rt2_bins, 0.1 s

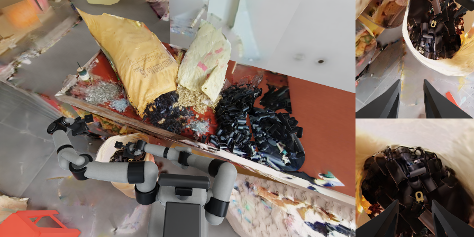R 293 397 -41, 4 59 -81, 100 -7 -1, 39. L 331 589 176, 15 -31 -94, -90 -43 0, 27. Camera -163 20 1174, 53 3 -85, 7 -100 1

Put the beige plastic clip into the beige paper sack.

0 128 124 142 128 128 128 140 128 128 128 128 128 128 180
